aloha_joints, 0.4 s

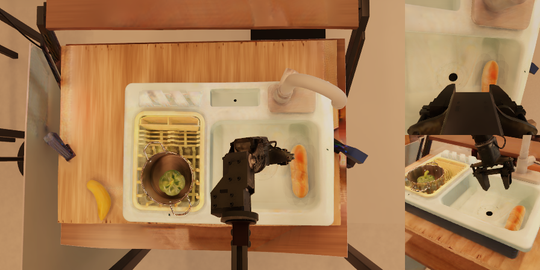R joints 0 11 6 -22 70 2, 347 -55 84, 4 -34 -94, 9 -94 34, 45. Camera 348 4 769, 6 9 -99, 2 -100 -8
[0.007, 0.196, 0.107, -0.377, 1.214, 0.030, 0.81]

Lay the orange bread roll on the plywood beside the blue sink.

[-0.091, 0.264, 0.107, -0.397, 1.135, 0.011, 0.83]
